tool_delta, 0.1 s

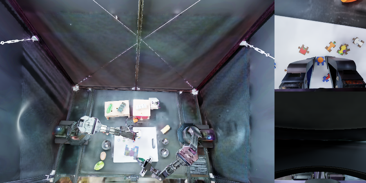R 43 1232 16, -77 34 54, -57 1 -82, 0. L -7 1232 189, -3 99 16, 99 0 17, 17. Camera 1252, 3 90 44, 100 -4 0

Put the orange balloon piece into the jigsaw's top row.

R504498500501501500500 L501500501500500500488
